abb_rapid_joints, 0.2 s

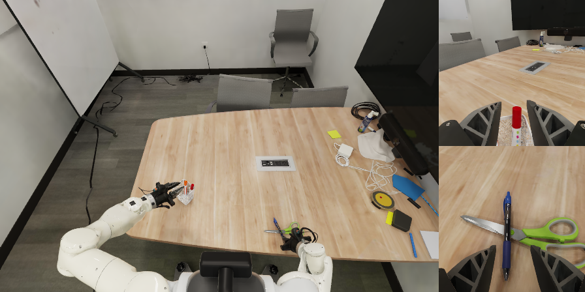R joints -118 -83 117 -124 -23 44 57, 317 -301 52, 61 20 -77, 32 -95 1, 35. L joints -4 -21 44 -85 -83 -29 -26, 516 238 188, 65 -72 -25, -75 -66 -5, 27. Camera -84 2 1196, 66 3 -75, 3 -100 -2
T_ROB_R: MoveAbsJ [-117.8,-83.2,117.2,-123.6,-22.6,43.8,56.9], vmax, fine, tool0;
T_ROB_R: g_MoveTo 35.0;
T_ROB_L: MoveAbsJ [-3.5,-21.5,43.6,-85.4,-83.2,-29.3,-26.1], vmax, fine, tool0;
T_ROB_L: g_MoveTo 27.5;

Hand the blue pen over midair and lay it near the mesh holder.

T_ROB_R: MoveAbsJ [-116.7,-85.0,115.4,-120.3,-23.2,41.6,54.3], vmax, fine, tool0;
T_ROB_R: g_MoveTo 31.8;
T_ROB_L: g_MoveTo 27.8;
